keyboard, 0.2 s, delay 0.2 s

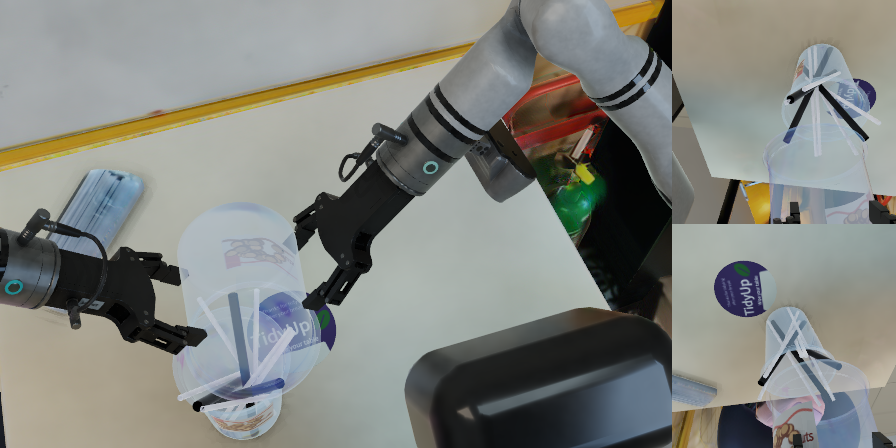R -27 648 356, -61 73 -30, 32 -12 -94, 64. L -144 644 316, 67 73 16, -35 11 93, 64. Camera 954, 0 85 53, 100 0 0

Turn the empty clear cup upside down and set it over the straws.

R> a6 f1 s2 i1 L> a6 s2 i1 j1
